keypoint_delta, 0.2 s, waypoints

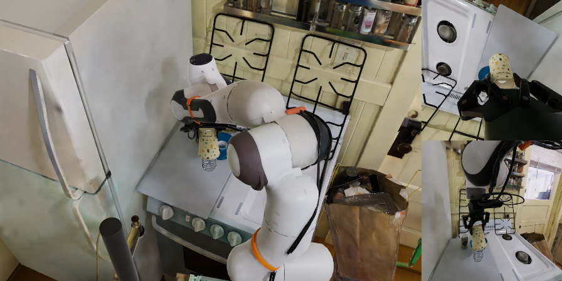R -8 1080 979, 5 100 3, -100 4 5, 65. Camera 1262, 0 75 66, 100 0 0

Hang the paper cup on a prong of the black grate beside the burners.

R500490500504499500496501500
